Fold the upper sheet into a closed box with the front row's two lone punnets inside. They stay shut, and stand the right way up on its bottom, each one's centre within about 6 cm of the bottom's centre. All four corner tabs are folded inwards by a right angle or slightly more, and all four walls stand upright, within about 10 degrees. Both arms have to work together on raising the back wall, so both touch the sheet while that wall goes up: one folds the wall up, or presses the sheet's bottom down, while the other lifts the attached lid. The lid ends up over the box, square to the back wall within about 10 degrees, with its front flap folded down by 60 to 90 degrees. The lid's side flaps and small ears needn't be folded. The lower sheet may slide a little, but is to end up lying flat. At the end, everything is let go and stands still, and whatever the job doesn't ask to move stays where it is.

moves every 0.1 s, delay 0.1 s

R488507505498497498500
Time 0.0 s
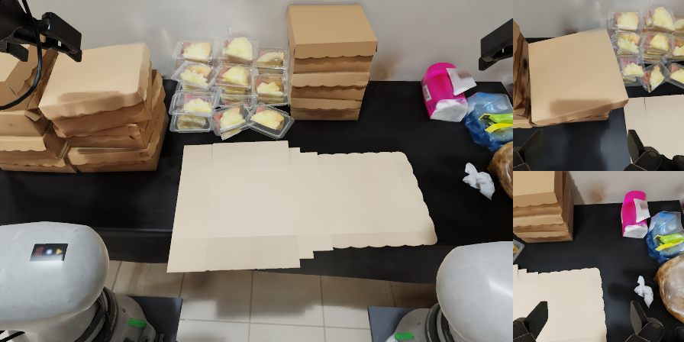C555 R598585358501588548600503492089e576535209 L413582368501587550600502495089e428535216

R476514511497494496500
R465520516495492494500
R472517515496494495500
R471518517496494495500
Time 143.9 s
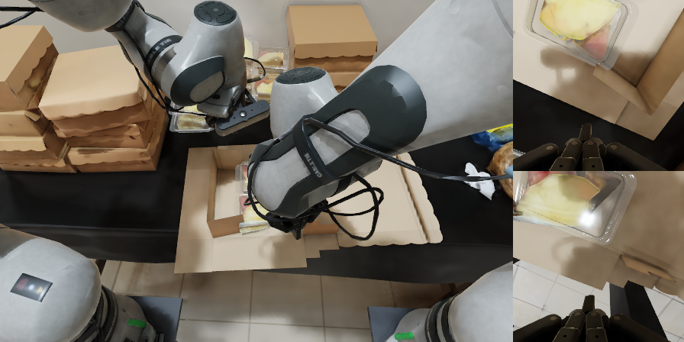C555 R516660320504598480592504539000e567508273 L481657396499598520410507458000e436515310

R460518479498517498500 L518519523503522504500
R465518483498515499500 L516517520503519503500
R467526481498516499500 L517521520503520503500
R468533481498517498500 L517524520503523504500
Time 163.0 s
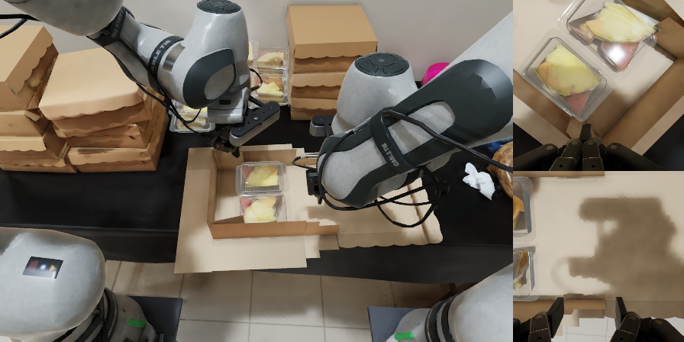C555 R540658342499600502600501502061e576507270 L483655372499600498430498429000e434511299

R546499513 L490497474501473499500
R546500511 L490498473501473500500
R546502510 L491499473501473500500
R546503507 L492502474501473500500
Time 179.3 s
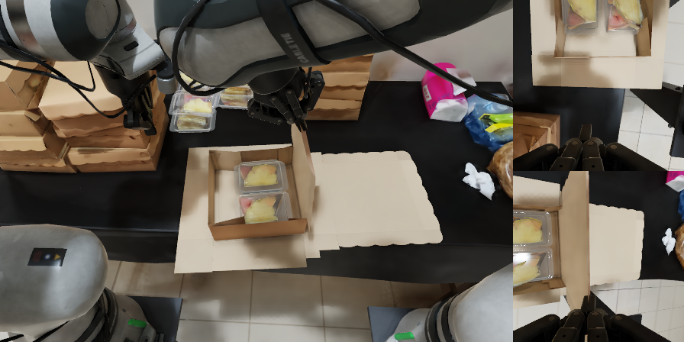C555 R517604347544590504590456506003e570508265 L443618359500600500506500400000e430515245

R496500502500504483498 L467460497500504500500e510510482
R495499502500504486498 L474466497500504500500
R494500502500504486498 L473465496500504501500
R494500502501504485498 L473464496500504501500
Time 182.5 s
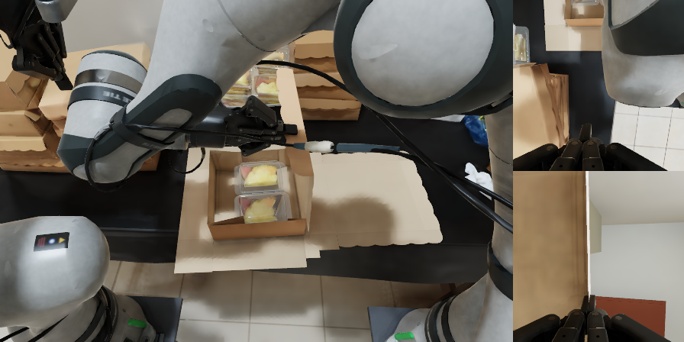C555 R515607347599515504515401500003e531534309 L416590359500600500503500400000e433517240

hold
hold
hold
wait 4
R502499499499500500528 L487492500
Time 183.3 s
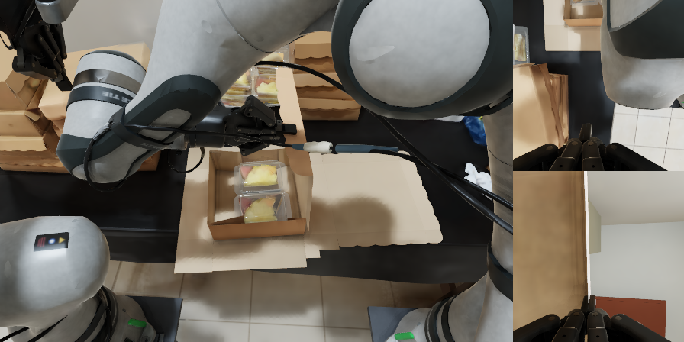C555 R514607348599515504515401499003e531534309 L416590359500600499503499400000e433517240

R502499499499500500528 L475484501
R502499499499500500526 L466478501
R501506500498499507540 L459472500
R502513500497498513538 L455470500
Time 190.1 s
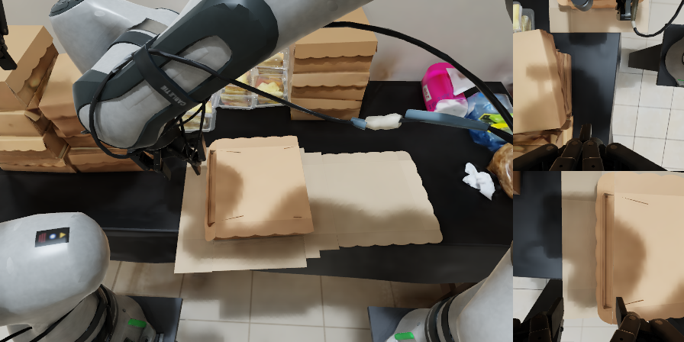C555 R459635345515599501599485506061e549518299 L399579359500600500503500400000e432515244

hold
R515503501500500501460
R529506502500500501460
R542507504500500502460
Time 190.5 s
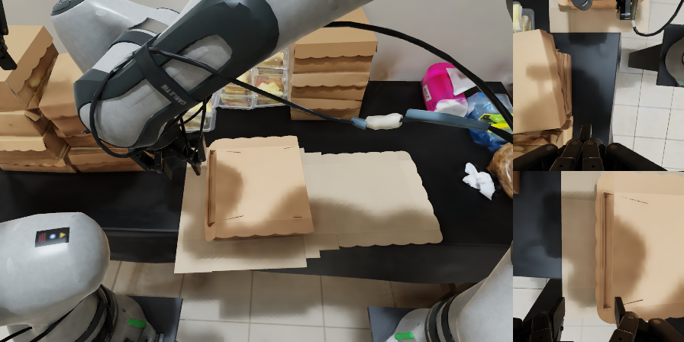C555 R461636345516599500599484506053e550518299 L399579359500600500503500400000e432515244

R549507505502500503460
R552506504503500504461
R553506503503500504471
R554505503504500504480 L509512499
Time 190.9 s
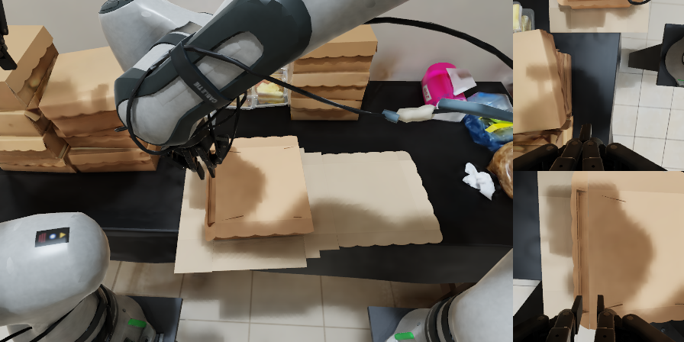C555 R473638346514599497599486506016e555515295 L399579359500600500503500400000e432515244

R555505504504500504490 L519524498
R554505505504500504500 L527533497
R554505505504500504500 L533538496
R553505506504500504500 L535539496
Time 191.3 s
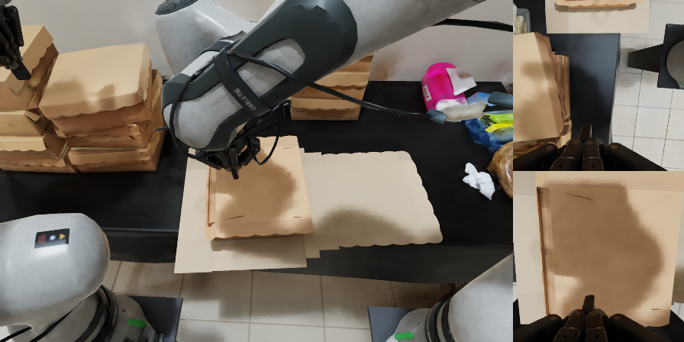C555 R487640347512599497599489506000e560511287 L403586359498600499502499400000e432516243

R553505506504500504500 L535538496
R553504506504500504500 L535537495502498498500
R552504505504500504500 L535537495502498498500
R552504505504500504500 L535537495501498498500
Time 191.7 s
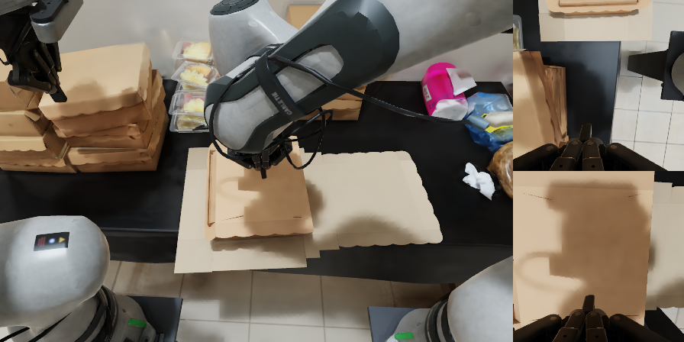C555 R504643349509600497599491506000e565509279 L413599358498600499502499400000e433517241

R551505505504500504500 L535537495501498498500
R551505506504500504500 L535537496
R551505506504500504500 L534537496
R544514505504500504500 L534537496
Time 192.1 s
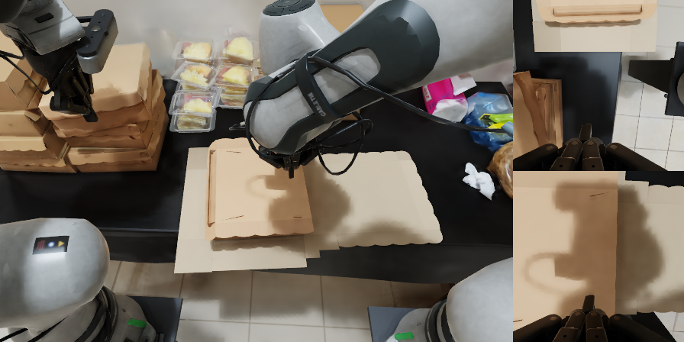C555 R516645350506600497600494506000e568508274 L421609357498600499503499400000e432517240

R538523504504500504500 L534538497
R532531503503500504500 L534538498
R522539502502500503500 L535539498
R513545502502500504500 L535539498500498498500
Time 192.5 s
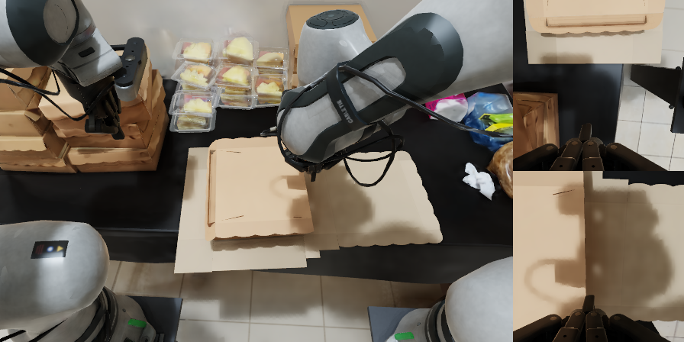C555 R528651351503600498600497506000e570508274 L430620356498600501503501400000e432516241

R506550503502500504500 L535540498499498498500
R501539503 L535540498499498498500e495487529
R498525504 L535540498499498498500
R495512505 L536540499499498497500
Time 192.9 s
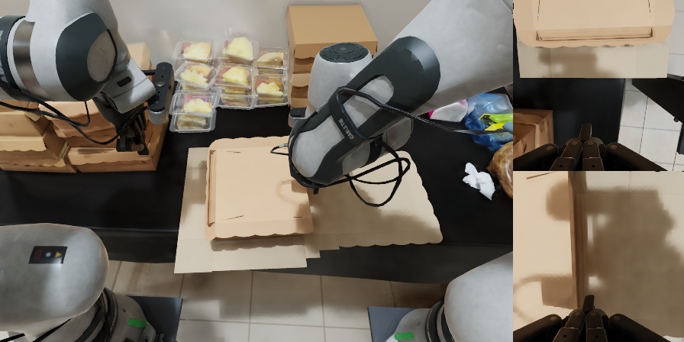C555 R530662350500600498600500505000e568509283 L439632356498600501503502400000e431514246

R493504507 L534542498498498497500
R492501507 L532544498498498498500
R491501506 L531545498498497498500
R489502504 L526548499498497498500
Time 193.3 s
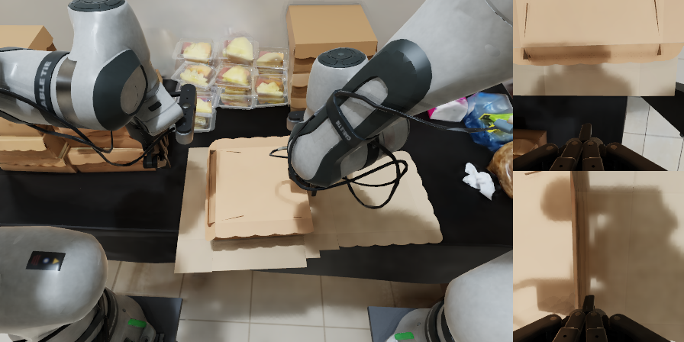C555 R528664351500600498600500506000e567510286 L448645355498600502503502400000e431510259

R488503503 L522550499497497498500
R488503503 L518549499497497498500
R489503503 L513538500497498498500
R490503503 L508533502497498498500
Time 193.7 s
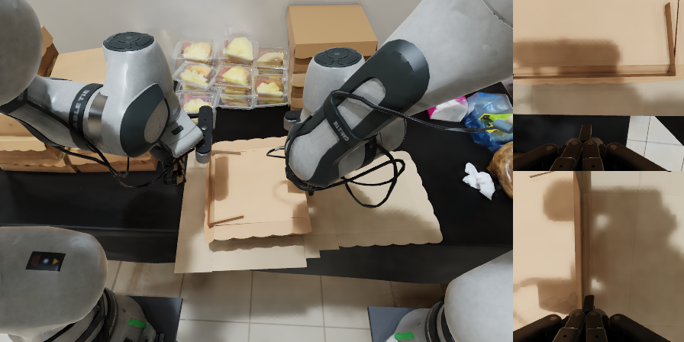C555 R527663351500600499600500507000e567510286 L453656354499600502504502400000e432508272

R490503503 L504528503498498499500
R491503502 L503525504
R491503502 L503522504
R491503502 L504519504
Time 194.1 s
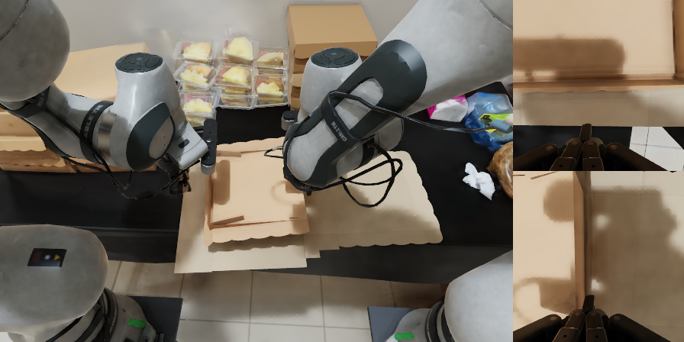C555 R526663351500600499600501507000e567510287 L453664354499600501504501400000e432508284

R492503502 L504516504
R492503502 L504514505
R493503502 L504512505
R493503502 L503512505499498499500
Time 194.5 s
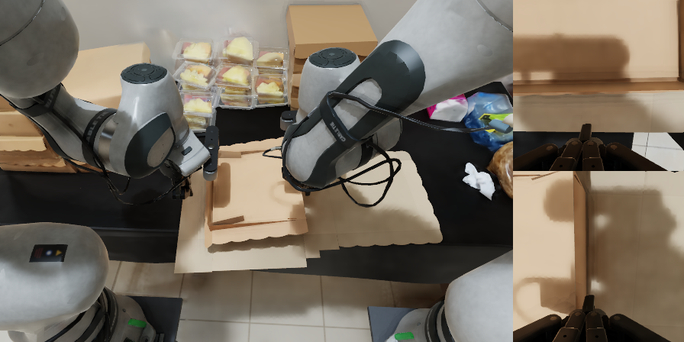C555 R525664351500600499600501507000e567510287 L454669354499600501504501400000e432509291

R493503502 L503511505499498499500
R493503502 L503509505499497499500
R493503502 L503506505499497499500
R493503502 L502503506499498499500
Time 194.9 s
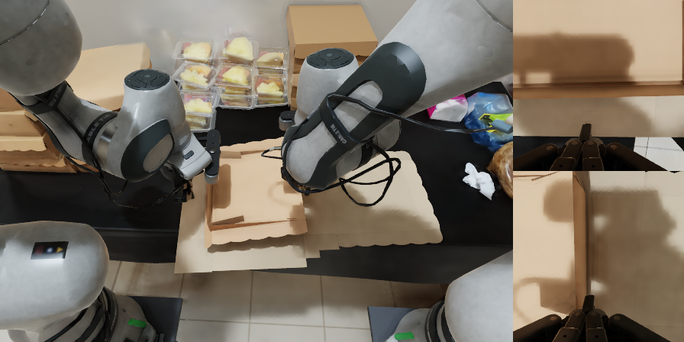C555 R525663351500600500600500506000e567510287 L454671353499600501504501400000e431510296

R495503501 L501502506
R497504500 L500501506
R498503499 L500501506
R499503499 L500501504
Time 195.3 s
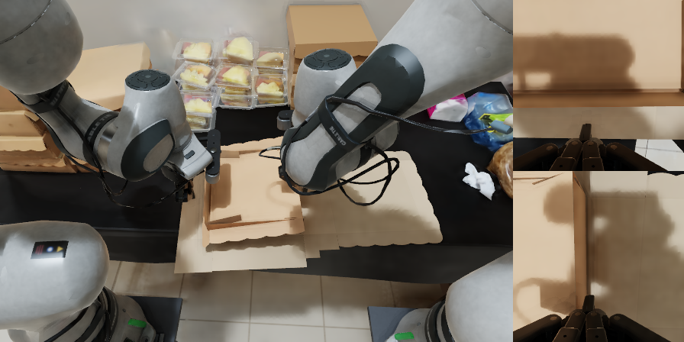C555 R524664352500600501600500505000e566510288 L454672354499600501504501400000e431510297

R499502499 L501501502
R499502499
R499502499
R499502499
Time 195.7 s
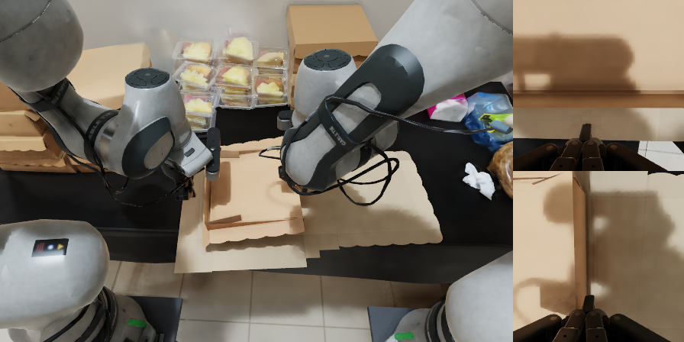C555 R524664352500600501600500505000e566510288 L455672355500600501505501400000e430510298

R499502499
R499502499
R499502499
R499502499
R499502499
R499502499 L499506499500499495500
R499502499 L500512500500499490500
R499502499 L502518500501501485500
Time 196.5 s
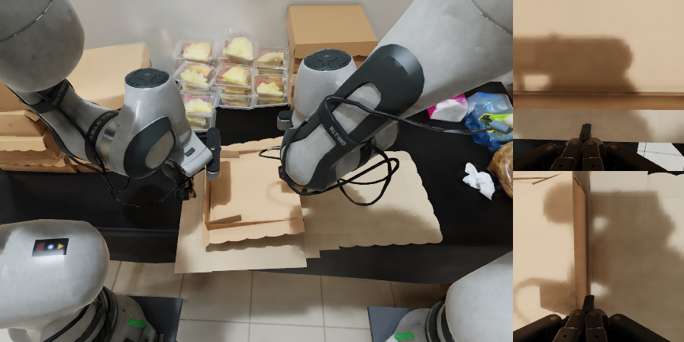C555 R524664352500600501600500505000e566510288 L455672355502600500507500400000e430511299

R499502499 L502523500502502482500
R499502499 L502521499502503486500
R499502499 L503517501502502490500
R499502499 L506511503502502494500
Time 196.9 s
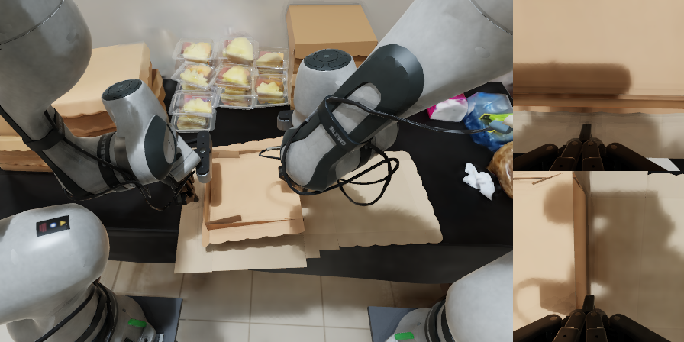C555 R524664352500600501600500505000e566510288 L456677354516599500507499400000e427513307

R499502499 L508506505502502496500
R499502499 L506503504502501498500
R500502499 L503501504
R500502499 L500499503
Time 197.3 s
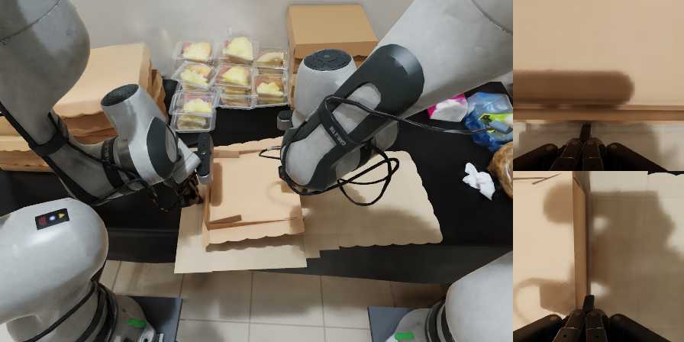C555 R524664352500600501600500505000e566510288 L459679354521598499507498400000e422515312

R500502499 L499498503
R500502499 L499496503
L497495503
L496493502
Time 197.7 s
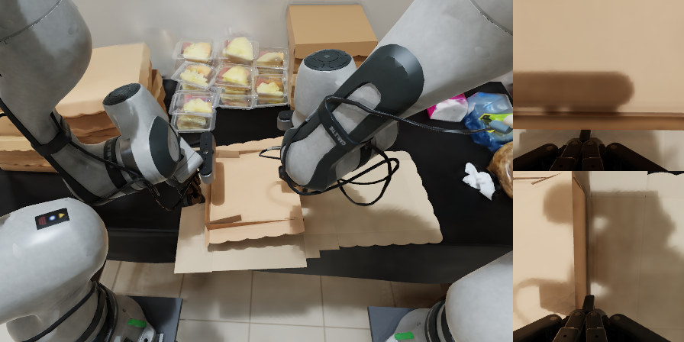C555 R524664352500600500600500505000e566510288 L461678355522598499507498400000e423515312

L495491502
L495489502502502502500e516491478
L494488501502502502500e519490474
L494487501502502502500
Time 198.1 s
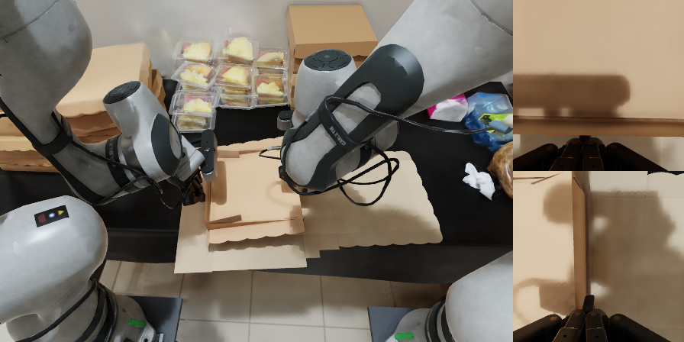C555 R524664352500600500600500505000e566510288 L462676355523597500508498400000e424514310

L496486501502502502500
L496487501502503503500
L495488502502502503500
L494489502502502502500
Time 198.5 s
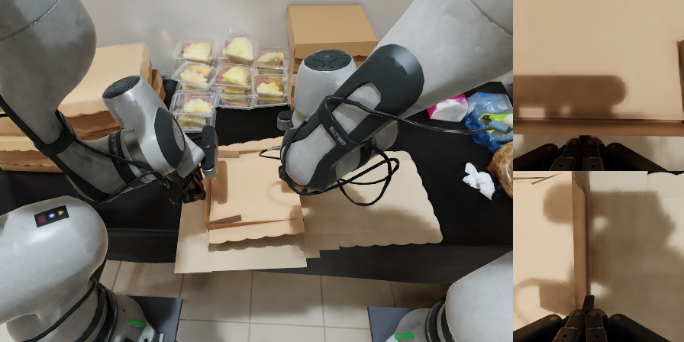C555 R524664352500600500600500505000e566510288 L462674355523597500507498400000e427512306

L494490501502501502500
L494492501502502502500
R502497502 L493494501502502502500
R502496502 L493496501502502502500
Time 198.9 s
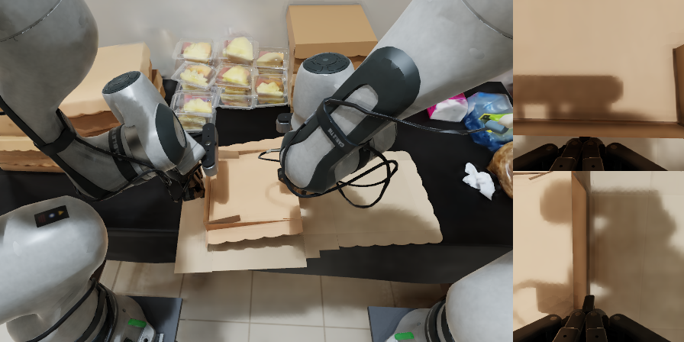C555 R523665351500600500600500506000e566510289 L463672355522598500507498400000e429511302

R502496502 L493497501
R502497502 L494497500
R502497502 L494497500
R502497501 L495498499
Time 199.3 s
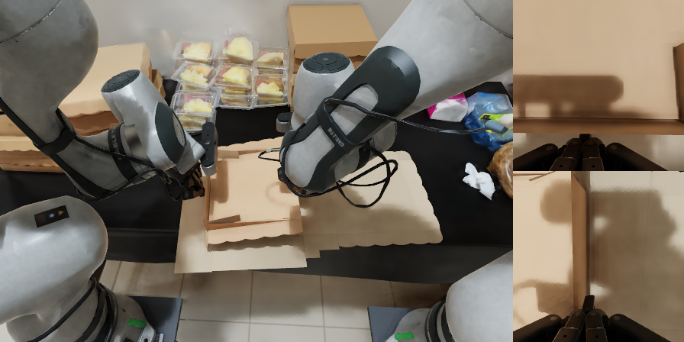C555 R523665351499600500600501505000e566510289 L462672356522598500506499400000e430511301

R502497500 L496499498
R502498500 L498500498
R502498499 L499501498
R502498499
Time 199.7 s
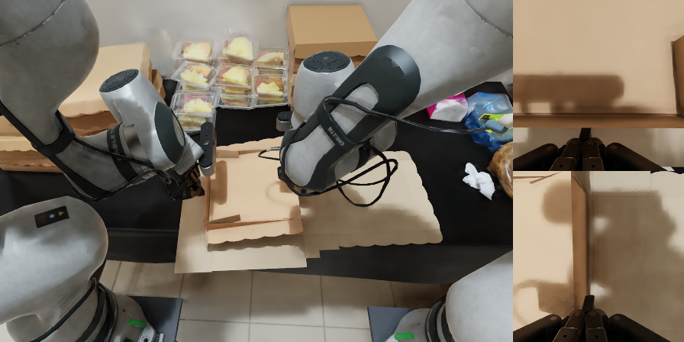C555 R523665352499600500600501505000e566510289 L461671355520598501505500400000e431510299

R502499498
R502500498
R502500497
R502500497
R502500498 L494504502
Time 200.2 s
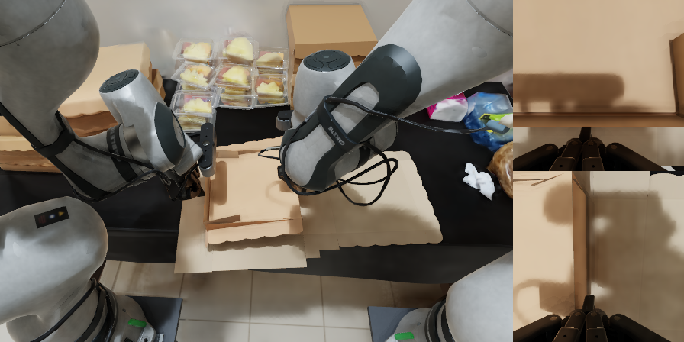C555 R523664352499600501600501505000e566510289 L461671355520598501505500400000e431510299

R502501498 L489507503
R502501498 L487514502
R501501498 L490519501
L494519501
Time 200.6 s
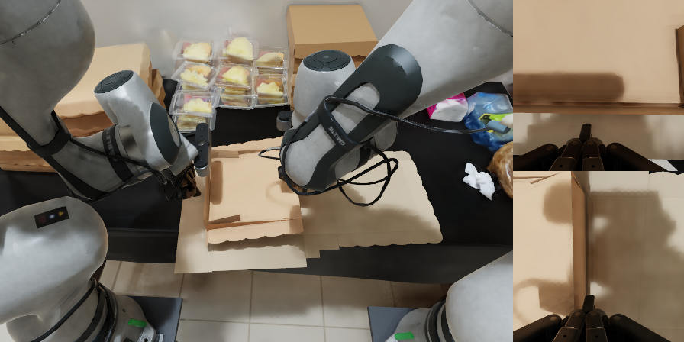C555 R523664352500600500600500505000e566510289 L457672356519598501506500400000e430511300

L500520500
L504518500
L506517501
L507514502
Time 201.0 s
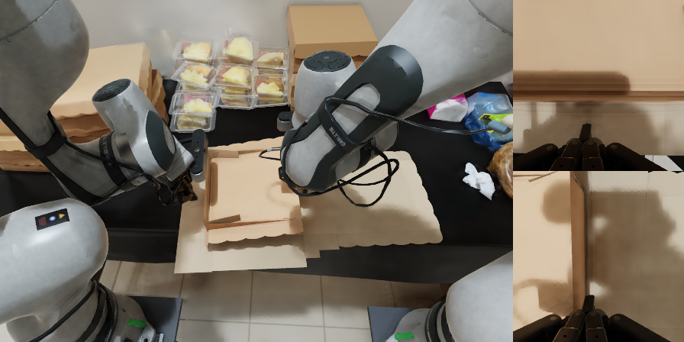C555 R524664351500600500600500505000e566510288 L455677355520598500505499400000e425513308

L508513503
L509512505
L509510505
L510509505
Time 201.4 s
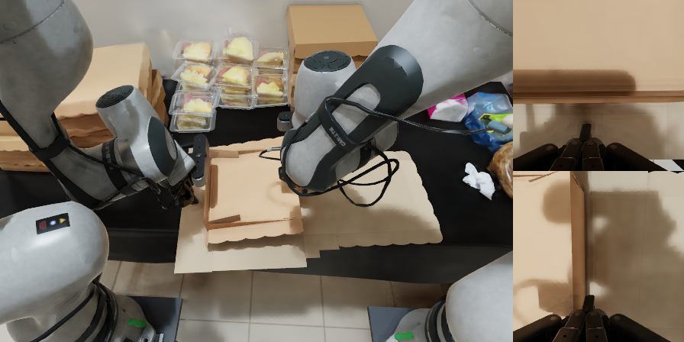C555 R524664351500600500600500505000e566510288 L456680355519598500504499400000e424515312

L509508505
L508506505
L507505505
L506504505
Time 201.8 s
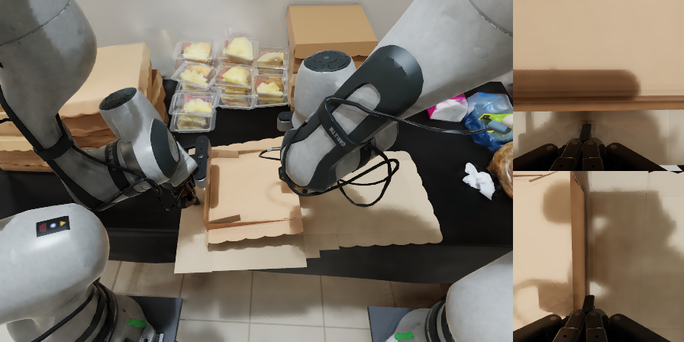C555 R524664351500600500600500505000e566510288 L456681355520598500504499400000e423516314

L506504505
L506504504
L505504503
L504503502
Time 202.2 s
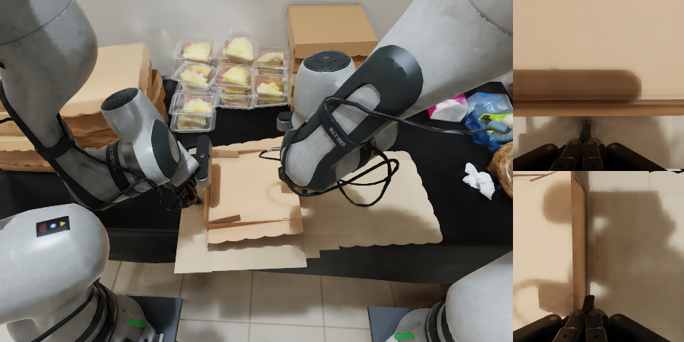C555 R523664351500600500600500506000e566510288 L457681355520598501505500400000e423516315

L502502501
hold
hold
hold
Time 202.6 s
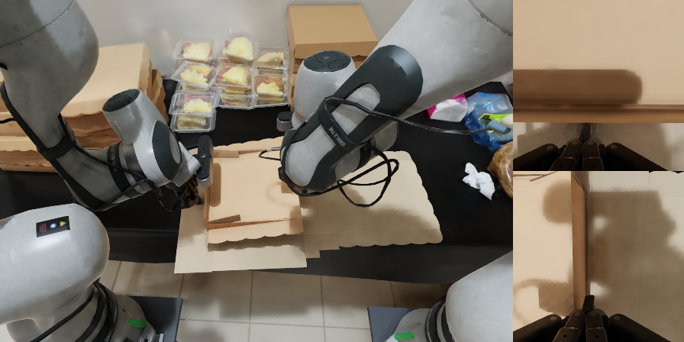C555 R523664351500600500600500506000e566510288 L458682356520598501506500400000e423517317

L502500501
L504499502
L506499502
L507499502
L509499502
L510499502
L511499502
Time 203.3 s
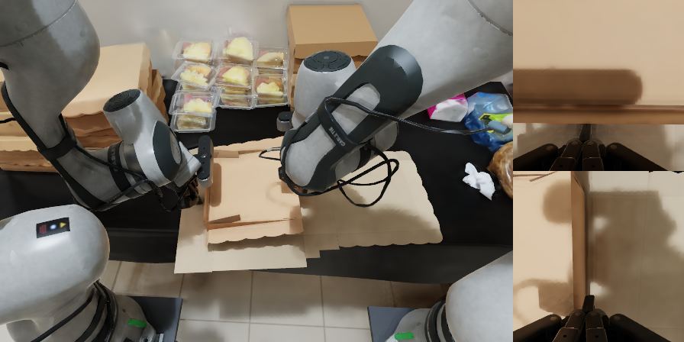C555 R523664351500600500600500505000e566510288 L458682356520598501506500400000e423517317

L512499502
L512498502
L512497502
L512496502
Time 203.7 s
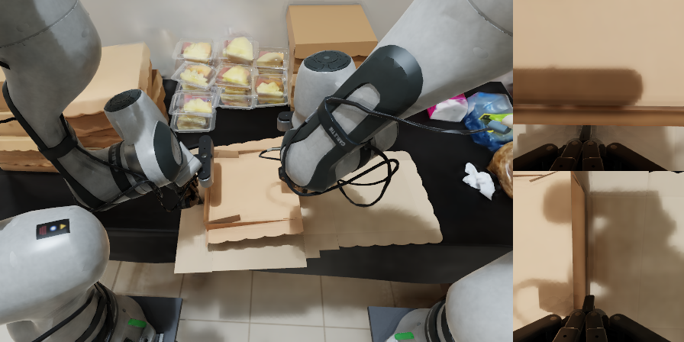C555 R523664351500600500600500505000e566510288 L458682356519598501506500400000e424517317

L512494502
L509492500
L505489498
L502487496
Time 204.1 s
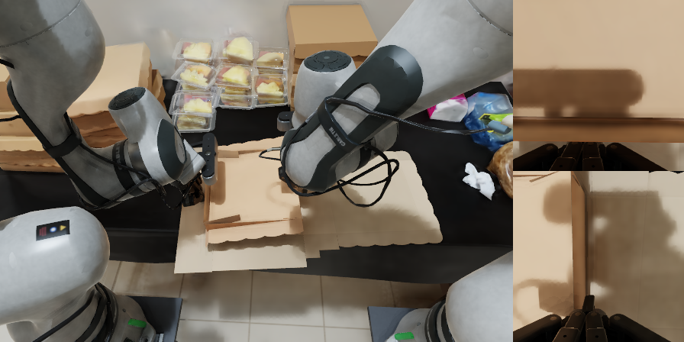C555 R523664351500600500600500505000e566510288 L461681357520598502506501400000e424517317

L500484496
L497481496
L496480496
L495480496
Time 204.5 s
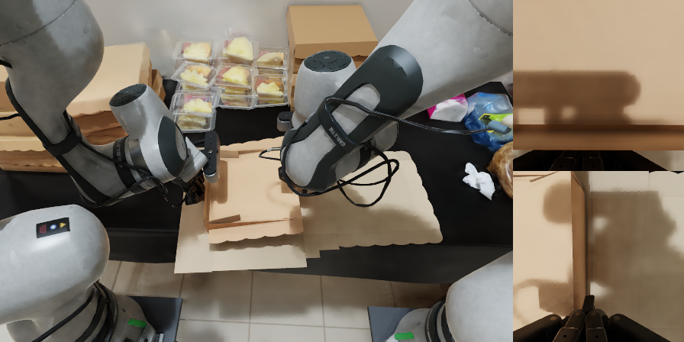C555 R523664351500600500600500505000e566510288 L462679357522598501505500400000e424516314

L494480495
L493482494e519486461
L492484494
L492486494
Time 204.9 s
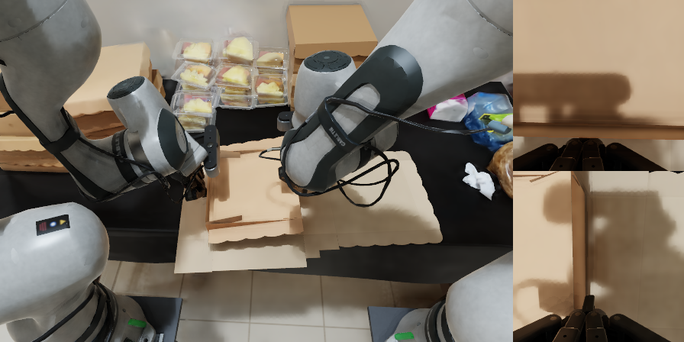C555 R523664351500600500600500505000e566510288 L463675358522598501508500400000e427513309

L493488494500503501500
L493490494500503501500
L493492494500503501500
L494493493500503501500
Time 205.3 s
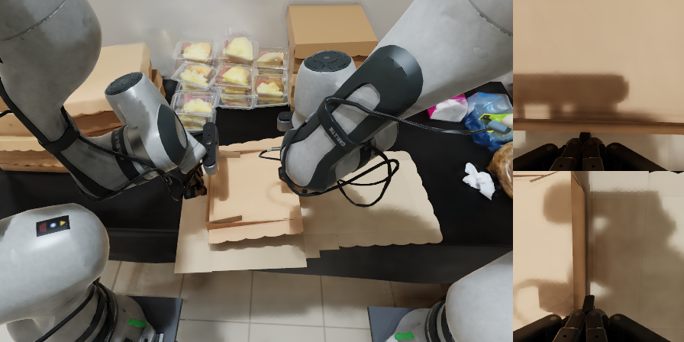C555 R523664351500600500600500505000e566510288 L462674358522598501508500400000e428512306

L494494493500503501500
L495494493
L495494495
L496494497
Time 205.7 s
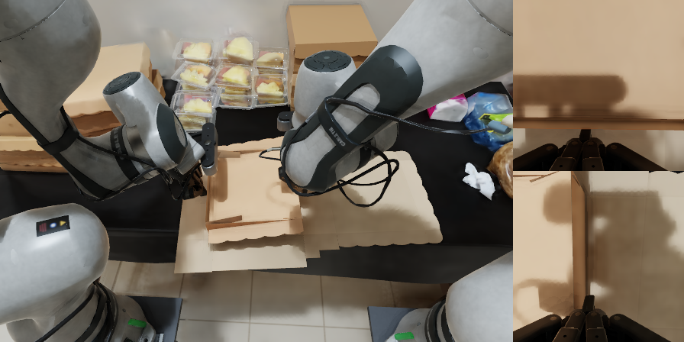C555 R523664351500600500600500505000e566510288 L462673357522598500506499400000e429512304

L497496498
L498498499
hold
hold
